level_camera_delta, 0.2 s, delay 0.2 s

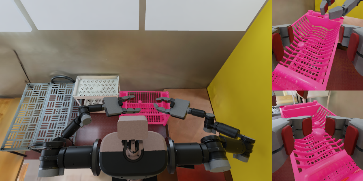R 161 1143 615, -82 37 44, 47 0 88, 23. L 3 1123 593, 84 43 33, 36 1 -93, 106. Camera 1473, 0 84 54, 100 0 0

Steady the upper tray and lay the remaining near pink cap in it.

R479503515498497496499 L500500500500500500499
